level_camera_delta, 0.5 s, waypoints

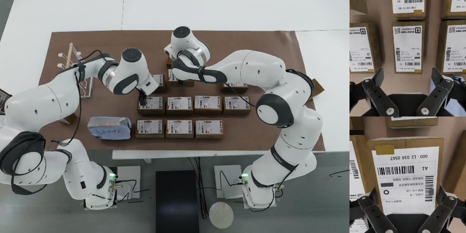R 21 1033 640, 0 100 0, 4 0 100, 85. L -159 989 508, -1 100 3, -2 3 -100, 88. Camera 1135, -1 93 37, 100 1 0

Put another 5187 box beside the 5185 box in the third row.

R494503506500499501459 L500499500500500500501
